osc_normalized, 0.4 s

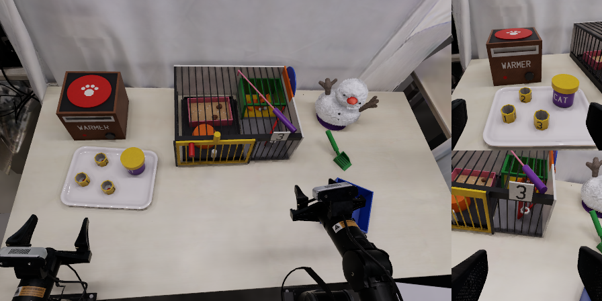R 249 -286 247, 85 6 -52, 15 -98 13, 77. L 180 293 203, 98 -2 -22, -4 -100 -7, 100. Camera 3 3 867, 48 -11 -87, -3 -99 10

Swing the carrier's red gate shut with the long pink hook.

[0.277, -0.001, 0.025, -0.039, 0.185, 0.060, -0.34, 0.000, 0.000, 0.000, 0.000, 0.000, 0.000, -1.00]
